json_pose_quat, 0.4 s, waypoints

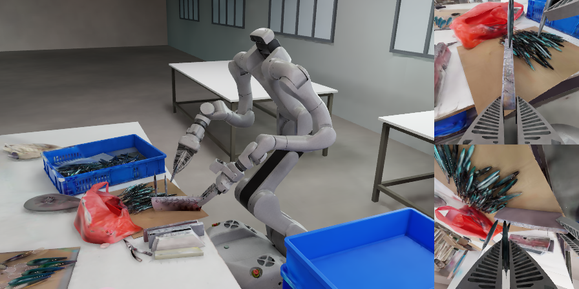R 480 59 168, 65 44 -62, -73 58 -36, 10. L 411 173 42, 65 -29 -70, -41 -91 0, 26. Base. Camera 1011 1639 895, -40 -85 -34, -91 42 0
{"right": {"position": [0.480, 0.059, 0.168], "rotation": [0.438, -0.460, 0.772, 0.027], "gripper": 0.010}, "left": {"position": [0.411, 0.173, 0.042], "rotation": [0.079, 0.902, -0.194, 0.376], "gripper": 0.026}, "base": [0.000, 0.000, 0.000]}

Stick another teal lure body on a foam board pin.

{"right": {"position": [0.475, 0.098, 0.167], "rotation": [0.405, -0.278, 0.863, 0.120], "gripper": 0.000}, "left": {"rotation": [0.080, 0.901, -0.196, 0.378], "gripper": 0.019}}
